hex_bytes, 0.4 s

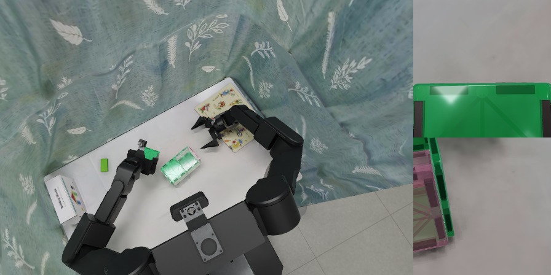R -40 1243 384, -85 34 -41, -43 0 90, 98. L -247 1178 281, 24 81 53, 94 -5 -35, 76. Camera 1291, 0 96 30, 100 0 0

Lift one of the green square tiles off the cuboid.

7F19167B46337968A500067E6878AE8CC7A87774AA
